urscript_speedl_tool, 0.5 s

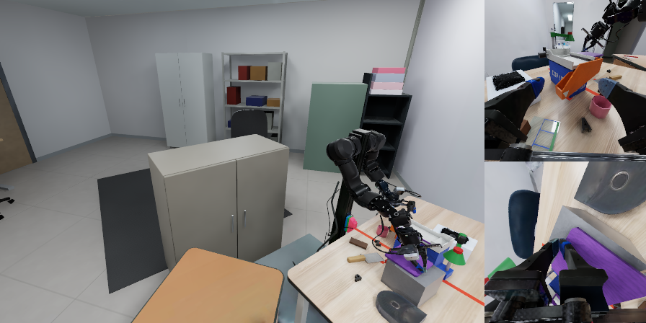R 675 703 629, 32 79 -52, -68 57 45, 0. L 857 708 1016, -18 -12 -98, -98 -1 18, 95. Camera 843, 0 39 92, 100 0 0

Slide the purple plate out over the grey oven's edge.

speedl(in_tool([-0.006, 0.011, -0.009, 0.00, 0.00, -0.01]), a=5) # right
rq_move(255) # right
speedl(in_tool([0.000, 0.000, 0.000, 0.00, 0.00, 0.00]), a=5) # left
rq_move(0) # left
